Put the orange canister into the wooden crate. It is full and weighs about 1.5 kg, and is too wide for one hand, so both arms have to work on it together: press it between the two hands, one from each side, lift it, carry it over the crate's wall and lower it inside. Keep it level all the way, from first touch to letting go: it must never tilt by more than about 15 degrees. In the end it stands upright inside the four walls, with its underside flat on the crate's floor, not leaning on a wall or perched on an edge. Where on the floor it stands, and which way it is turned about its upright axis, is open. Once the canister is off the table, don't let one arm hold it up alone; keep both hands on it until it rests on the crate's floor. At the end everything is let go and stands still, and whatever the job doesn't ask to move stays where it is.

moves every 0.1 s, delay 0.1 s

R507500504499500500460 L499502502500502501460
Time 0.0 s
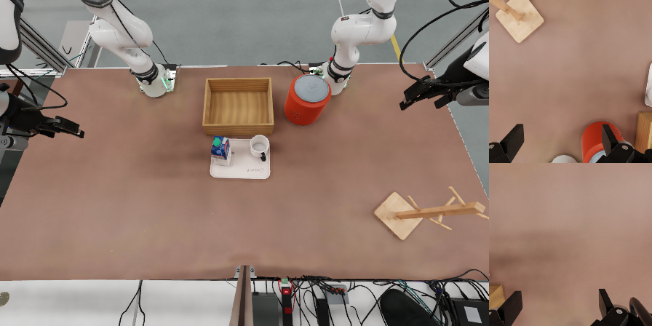C570 R360632325499599512400498503088e363568435 L615611330502600504400502498088e624566443

R513500509499499500460 L498503504500505501460
R525500517498498499460 L497506508499509502460
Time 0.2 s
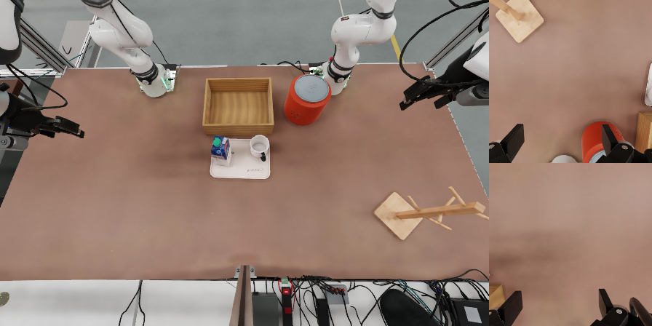C570 R360632325499599512400498502071e363568436 L615611331502600505400502499072e624566443

R535499525497498499460 L495508512499512504460
R534497527496499499460 L495507513498512504460
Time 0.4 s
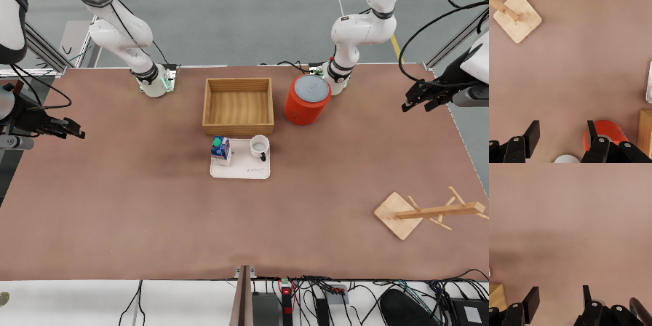C570 R363632326498599512400498500051e363568437 L615612331502600505400502503052e624566443

R537496531496499499460 L494507517498513505460
R538497533495499498467 L494506519497513506463
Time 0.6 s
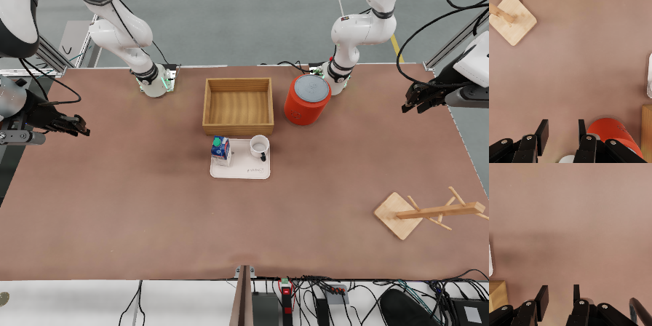C570 R368632329498599511400498498025e364567440 L615614332501600505400501509030e624565445

R541498535495499498484 L493507521497514506478
R533499529496500498492 L494505518497512506493
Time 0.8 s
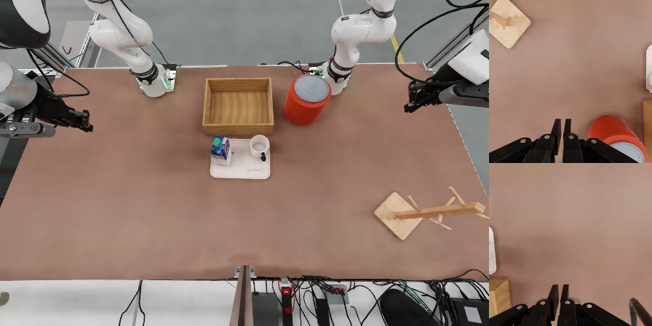C570 R374632332498600509400498497005e365566445 L614615333500600505401499515004e624565447

R534499530496500498500 L494506518497512506500
R535500530496500497500 L493507518497513506500
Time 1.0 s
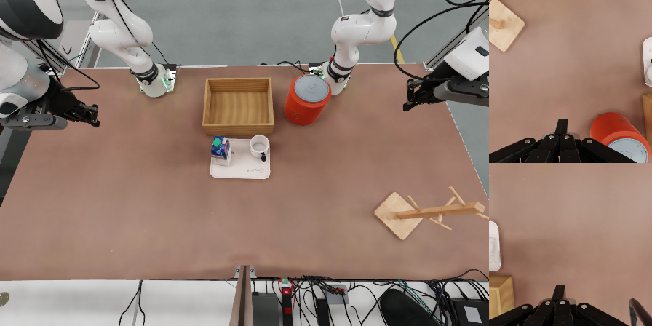C570 R380631337498600507400498495000e365565450 L614616336498600505403497522000e625565450

R540500532495500497500 L492509519497514506500
R533500528496500497500 L493507517497512506500
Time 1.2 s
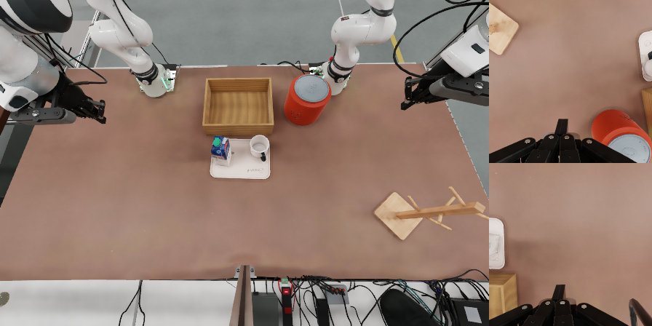C570 R384632339499600506400499494000e365565453 L613618337497600505404496527000e625565452

R534499529496500498500 L493507517497512506500
R535499530496500497500 L492507517497513506500
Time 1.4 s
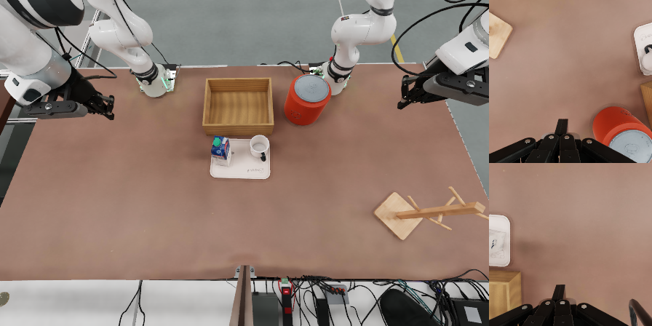C570 R389632343499600505400499493000e366565457 L613619339495600505406494533000e625565454

R539499532495500497500 L492507518497515506500
R532499527496500498500 L492506516497512506500
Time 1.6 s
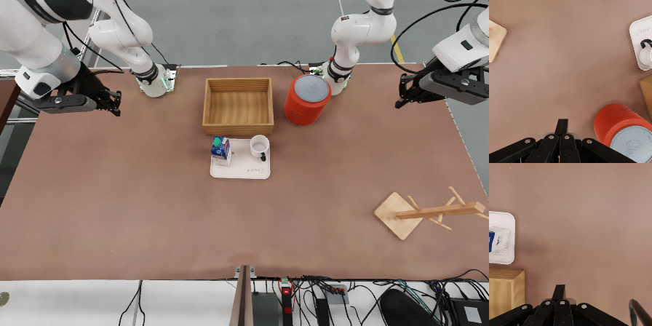C570 R394632346500600503400500492000e366565460 L612620340494600505408493539000e625565456

R532499529496500498500 L492506517497512506500
R534499529496500497500 L492506517497513506500
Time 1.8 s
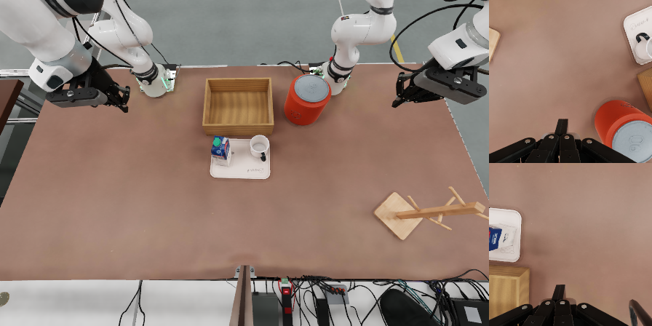C570 R399632350500600502400500490000e366565464 L612622342493600505411491544000e626565458

R538500531495500497500 L492508518497514507500
R531500527496500498500 L493506516497512506500
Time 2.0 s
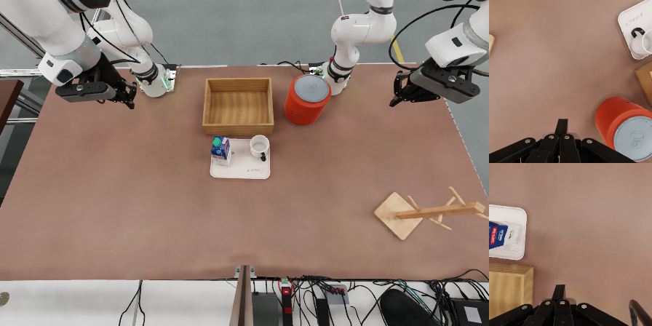C570 R404632353500600500401500489000e366565466 L611623344491599505414490550000e626565460

R532500528496500498500 L493506516497512506500
R534500529496500497500 L492506516497513507500
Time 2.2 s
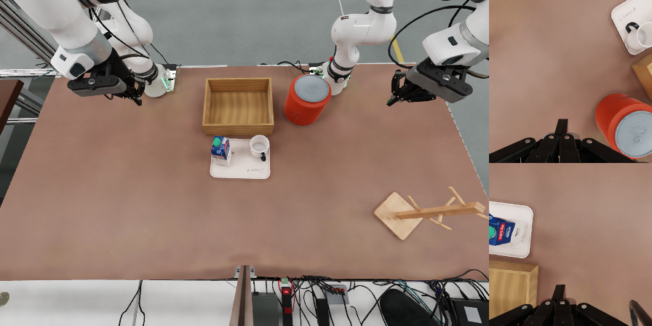C570 R410632356500600499401500488000e366566469 L611625346490599506417488555000e626565462

R538500531496500497500 L491507517497514507500
R531499526496500497500 L492506515497512506500
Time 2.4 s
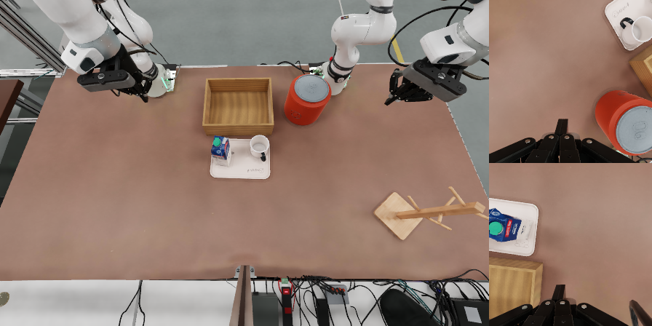C570 R415632360501600498401501486000e366566472 L610626347488599506421487560000e627565463

R531499527496500497500 L492506516497512506500
R532499528496500497500 L491506516496513507500
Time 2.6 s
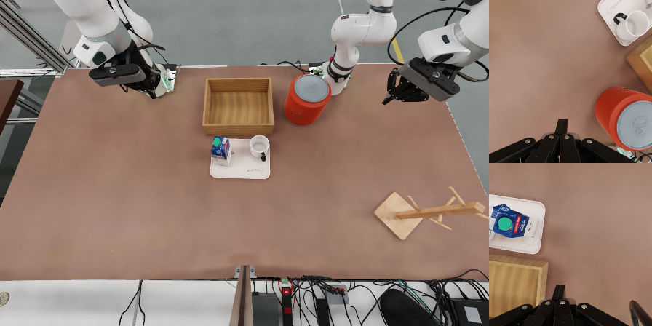C570 R421633364502600496401501485000e366566474 L609628349487599507426485566000e627565465

R536500530496500497500 L491507517496514507500
R530500526496500498500 L492506515496512506500
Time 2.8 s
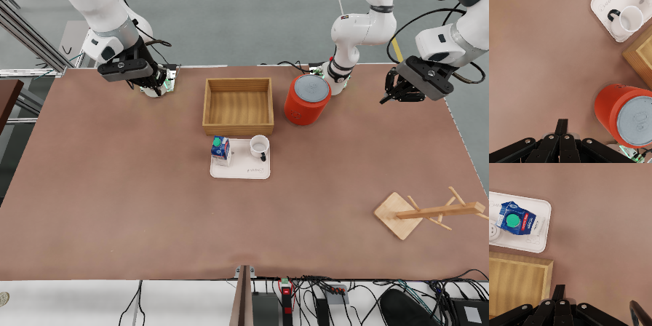C570 R425633366502600495401501484000e365567476 L609629350486599508430485569000e628565466

R531500527496500498500 L492506516497512507500
R532500527496500497500 L491506516497513507500
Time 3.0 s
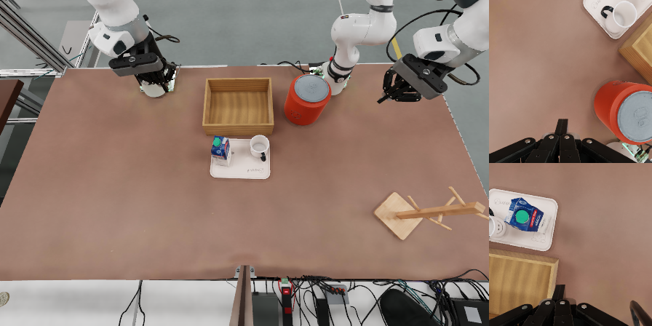C570 R431633370502600493402501482000e365567477 L608630352485598508434484574000e628565467

R536500530496500497500 L491507517497514507500
R529500525496500497500 L492505514497511506500
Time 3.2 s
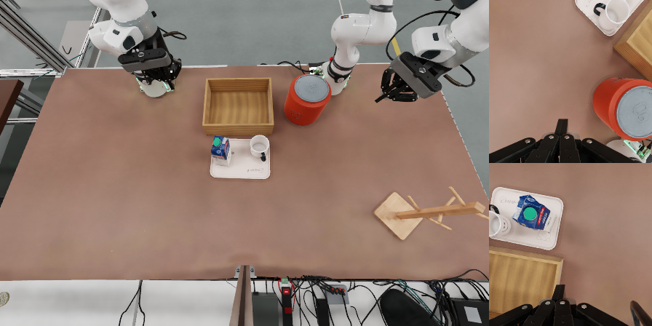C570 R436633373503600492402501481000e365567479 L608632354483598509439482578000e629566468

R530500526496500497500 L491506514496512507500
R531500527496500497500 L491506515496513507500
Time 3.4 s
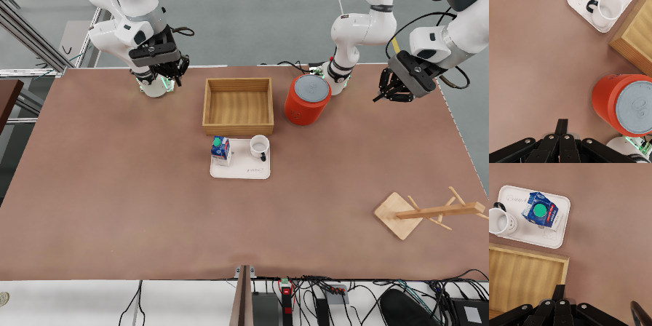C570 R442634377504599490402501479000e365568480 L607634356482598510446482582000e629566470

R535500529496500497500 L490508516496514508500
R529500525497500497500 L491506515497511507500
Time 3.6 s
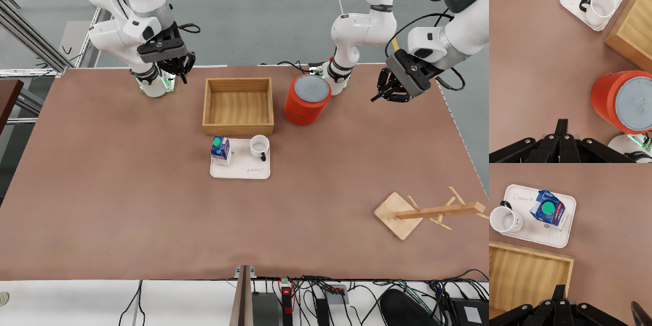C570 R446634380504599489402502479000e365568481 L607635357481598511450481585000e630566470

R530500525497500497500 L491506515497512507500
R531500525497500497500 L491506515496513507500
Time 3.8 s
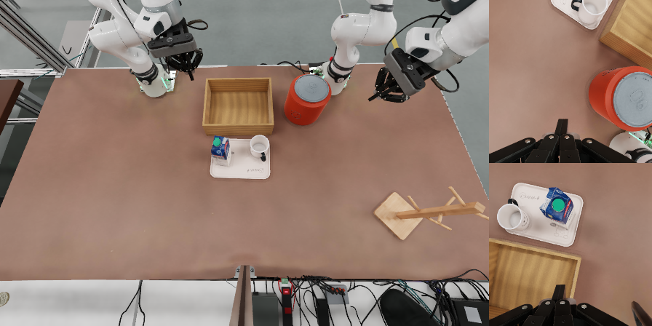C570 R451634383505599487403502477000e366568481 L606636359480597512456480587000e630566471

R535501528496500497500 L491507515496514507500
R529500524497500498500 L491505513496511507500
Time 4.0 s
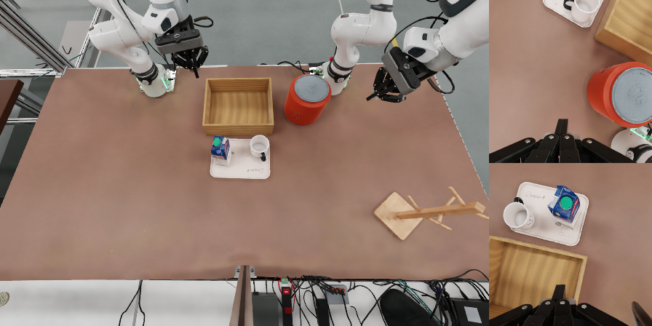C570 R456635386505599486403502476000e366568482 L606638360479597513462480590000e631566472

R531501524497500498500 L491505514497511507500
R533500524497499497500 L491506514497512507500
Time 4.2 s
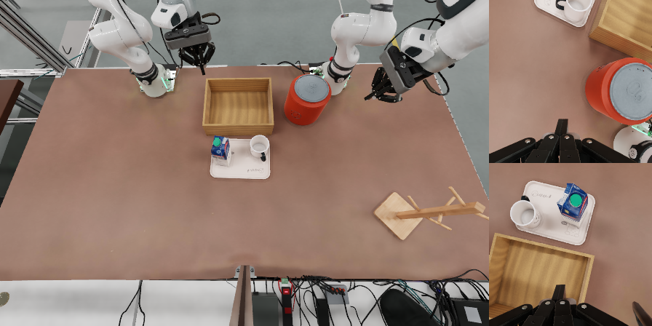C570 R461636390506599484403501475000e366569482 L605639362478597514467479592000e632567473

R539500525497499497500 L491507515496514507500
R533500522498500497500 L491506513496512507500
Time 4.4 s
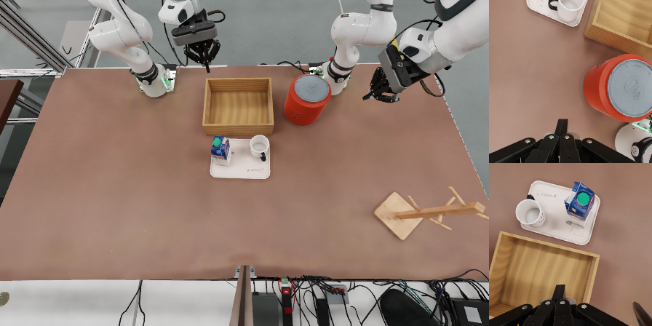C570 R465636394506598482404501474000e367569483 L605641363477596515474479594000e632567473

R535500522499500497500 L491506514496512507500
R538500522499499497500 L490506515497512507500
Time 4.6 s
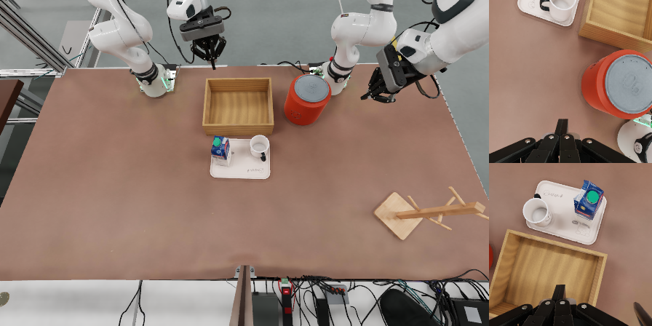C570 R470637397507598480404502473000e367569484 L604643365477596516480479596000e633567474

R544500523499499498500 L490507515497514508500
R538500519499499498500 L491505513497511507500
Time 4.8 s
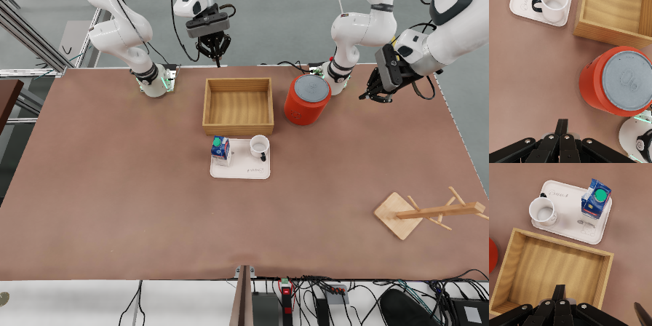C570 R475637401508597479404502472000e368569484 L604644366476595518486479597000e633567474

R538500518498499498500 L491506513497511507500
R539500516497499499500 L491506513496512508500
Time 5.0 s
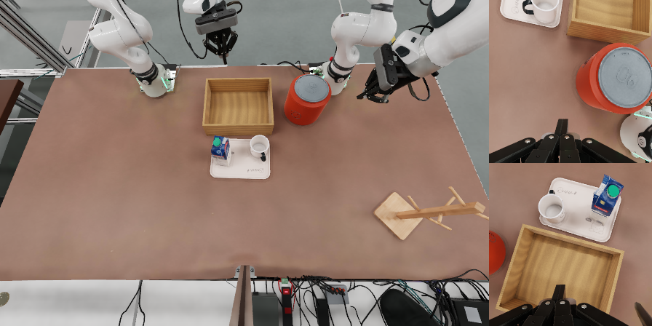C570 R480638405510597479405503470000e369569482 L603646368475595519493478597000e634567474

R542501518497499499500 L490508514496514508500
R536500515 L491505512496511507500
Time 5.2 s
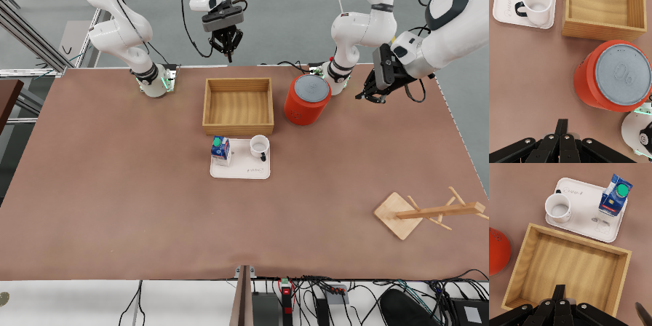C570 R485639408511597477405503469000e371568481 L603648369475595520499479598000e635567474

R537500515498499499500 L491506513496511507500
R538500514497499499500 L490506513496512508500
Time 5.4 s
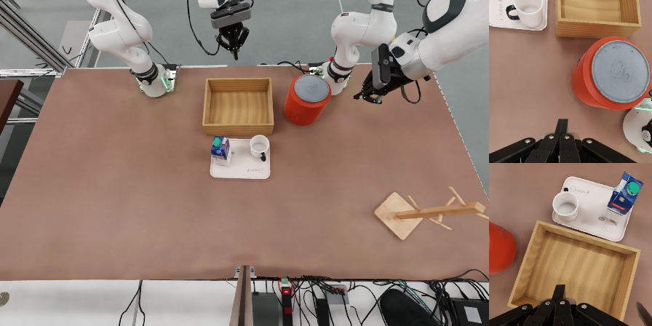C570 R491640412511597476405503468000e372568479 L603649370474594522506479598000e635567475

R543501516497498499500 L490508514497514508500
R537501513 L491506512497511507500
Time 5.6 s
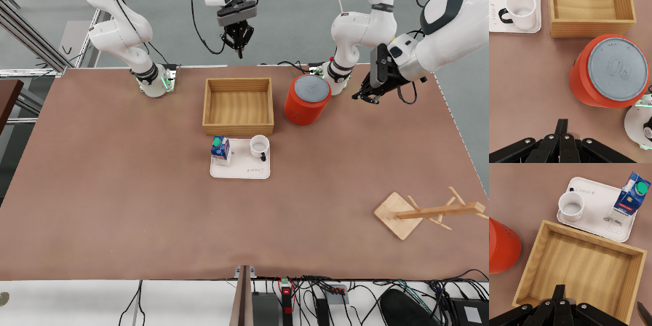C570 R495641414511596475406502466000e374568477 L602651372474594523512480597000e636567475

R538501514498499498500 L491506511497511507500
R540502514498499498500 L491507511497512507500
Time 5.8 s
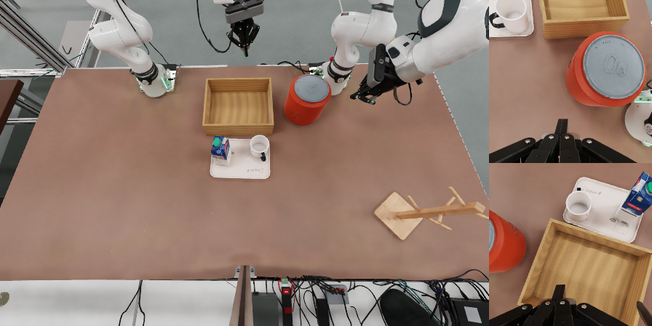C570 R501642418512596473406502465000e377567474 L602653373474593525518480596000e636567475

R544503518498499498500 L490509512496514508500
R538501516 L491507510497511507500
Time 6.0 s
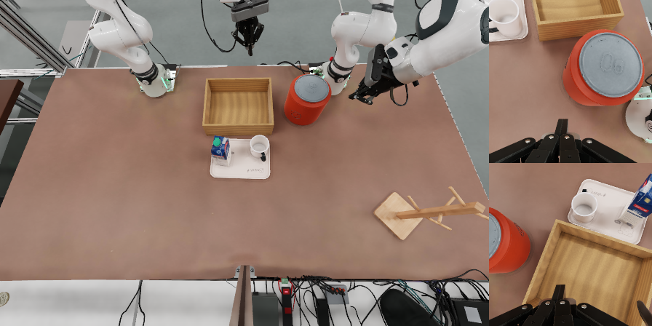C570 R505643420512595471407501464000e379567470 L601654375474593526525481595000e637567475

R540502517500499497500 L491507510497511507500
R542502516500498497500 L491508511497512507500
